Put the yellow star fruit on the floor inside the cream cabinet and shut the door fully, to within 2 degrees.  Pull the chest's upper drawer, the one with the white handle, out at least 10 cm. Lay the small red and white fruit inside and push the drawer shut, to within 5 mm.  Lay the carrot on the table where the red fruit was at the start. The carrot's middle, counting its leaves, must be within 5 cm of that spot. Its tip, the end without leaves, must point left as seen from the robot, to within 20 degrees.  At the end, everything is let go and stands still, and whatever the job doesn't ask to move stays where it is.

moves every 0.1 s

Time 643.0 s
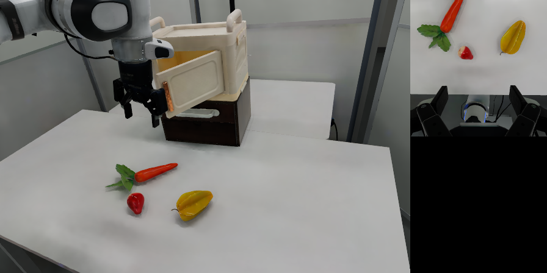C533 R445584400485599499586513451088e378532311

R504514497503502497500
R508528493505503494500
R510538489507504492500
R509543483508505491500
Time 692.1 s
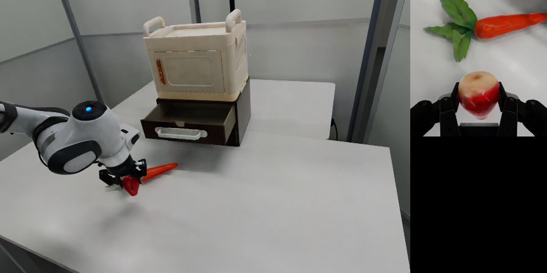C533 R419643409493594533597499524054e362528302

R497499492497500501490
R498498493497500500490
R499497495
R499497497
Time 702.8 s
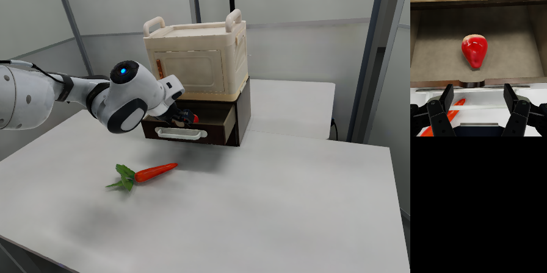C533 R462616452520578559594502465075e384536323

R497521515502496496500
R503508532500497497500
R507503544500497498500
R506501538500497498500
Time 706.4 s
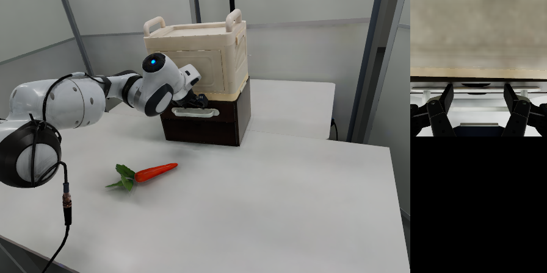C533 R472621489521576562595501468075e395561351

R481493455491505503500
R472497447489508505500
R463503443486510508500
R463508448487509508500
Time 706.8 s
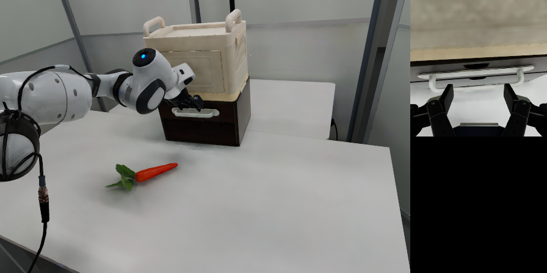C533 R468619481522580555592502460075e390555347

R459514450486511509500
R458519451486513510500
R462520455487512509500
R460520456487512509500
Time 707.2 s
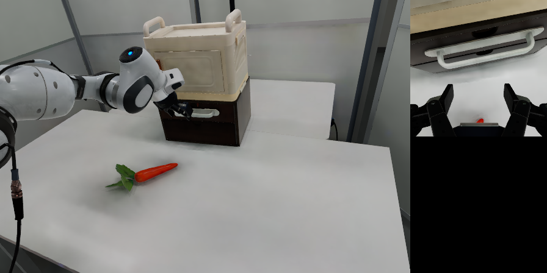C533 R459623473521587545586505449075e384549344

R459521454486513510500
R463518457487512509500
R462518457487513509500
R460518455486514509500
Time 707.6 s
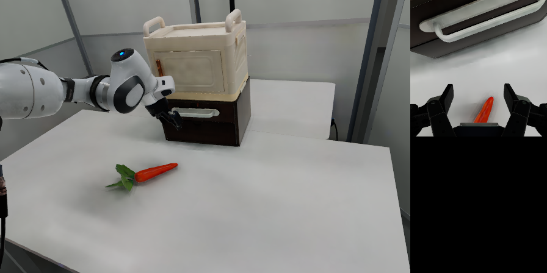C533 R449628466518592534578507438075e380546342

R464516458487512508500
R462517458487513509500
R461518456486514509500
R466516458487512508500
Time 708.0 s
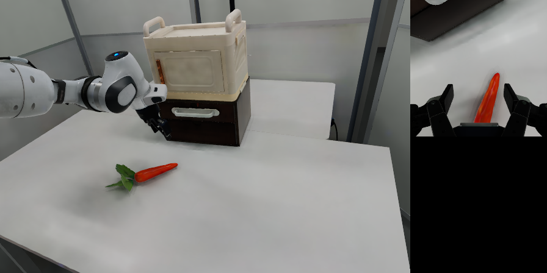C533 R440633459513597522568508427075e376545341

R464516458487512508500
R465515458488512508500
R466514459488512508500
R474509465490508505500
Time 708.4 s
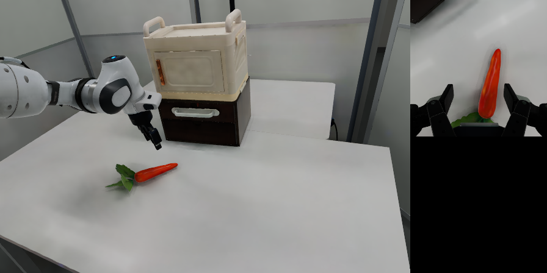C533 R431638453508599513559506419075e374544340

R477507468491507505500
R479506470492506504500
R479506470492506504500
R480505472493506504500
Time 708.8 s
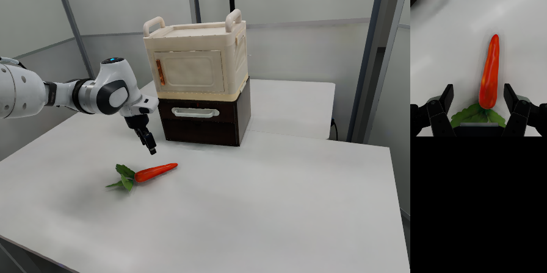C533 R427640450505600508553504416075e374543340

R481504473493505504500
R483503474494504504500
R484503475494504504500
R483503475494504504500
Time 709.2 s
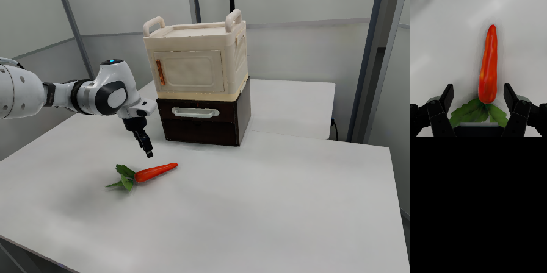C533 R425642447503600504550502413075e373543340

R483503476495504504500
R484501478496502504500
R486500480496501503500
R488499481496501503500
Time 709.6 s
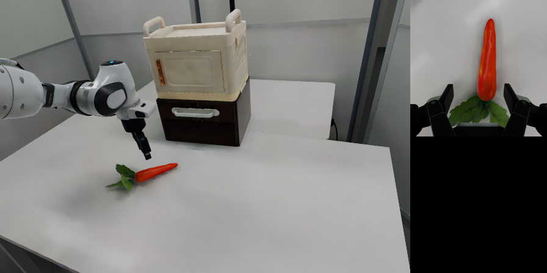C533 R424642446502600503548501412075e373543339

R489499482497501503500
R489499482497501503500
R489498483497501503500
R489498483497501503500
R489499483497500503500
R489499483497500503500
R489499483497500503500
R489499483497500503500
R489499483497500503500
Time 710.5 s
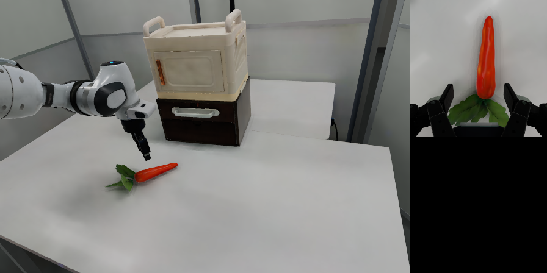C533 R423643445501600501548500412075e373543339

R490498485498500502500
R493498490
R496498494
R498500496
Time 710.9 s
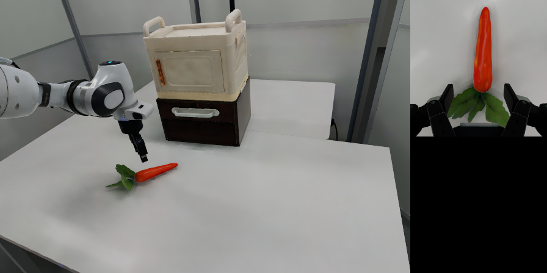C533 R421642442500600500548500412075e372541337

R499501498
hold
hold
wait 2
R500515500
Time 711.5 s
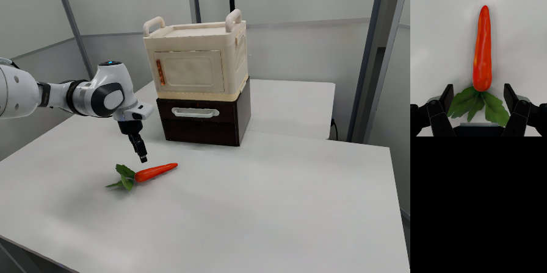C533 R421642442500600500548500412075e372541337

R500530500
R501542501
R503550505
R504549508
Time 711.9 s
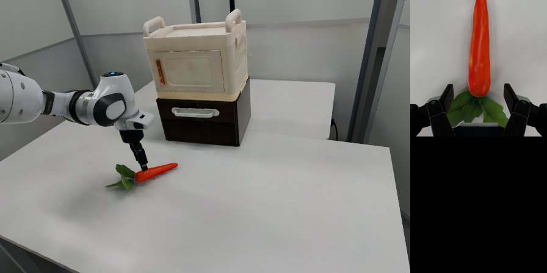C533 R420652439499600498547499412075e372542339

R505545509
R505536509
R505529509
R505521509
